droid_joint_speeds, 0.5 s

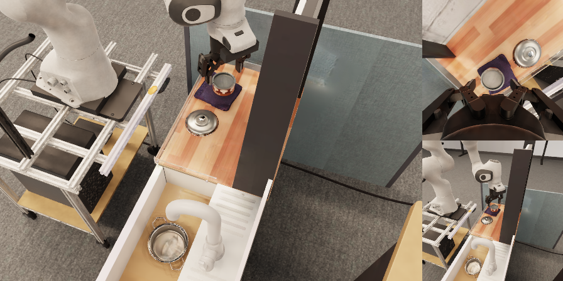R joints -14 7 30 -161 -20 167 30, 342 130 165, 1 -1 -100, -64 -77 0, 85. Camera 567 -563 943, -19 52 -83, 94 35 0

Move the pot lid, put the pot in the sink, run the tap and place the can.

[0.21, 0.14, -0.27, 0.05, -0.25, 0.09, 0.21, 0.00]
